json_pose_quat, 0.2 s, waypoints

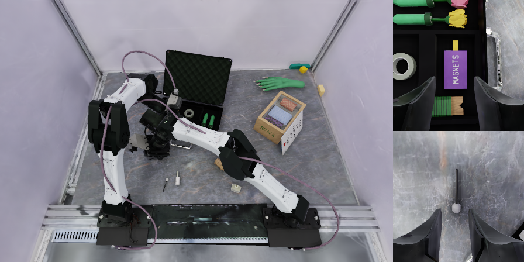R 246 204 35, -15 51 -85, 96 29 0, 33. L 382 124 83, -20 -78 -59, -97 24 1, 47. Camera -112 15 859, 49 3 -87, 1 -100 -3
{"right": {"position": [0.246, 0.204, 0.035], "rotation": [0.221, -0.573, -0.772, -0.164], "gripper": 0.033}, "left": {"position": [0.382, 0.124, 0.083], "rotation": [0.360, 0.552, -0.700, 0.276], "gripper": 0.047}}

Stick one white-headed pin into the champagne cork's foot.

{"right": {"position": [0.248, 0.204, 0.021], "rotation": [0.218, -0.581, -0.767, -0.161]}, "left": {"position": [0.381, 0.125, 0.083], "gripper": 0.046}}
